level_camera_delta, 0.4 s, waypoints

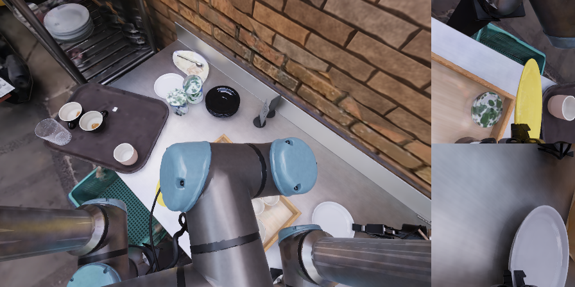R 482 733 6, -71 67 20, -65 -74 19, 5. L -52 513 114, -50 86 13, -79 -51 33, 2. Camera 766, 0 92 40, 100 0 0

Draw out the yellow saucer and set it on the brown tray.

R500500500500500500495 L472523645495402506498
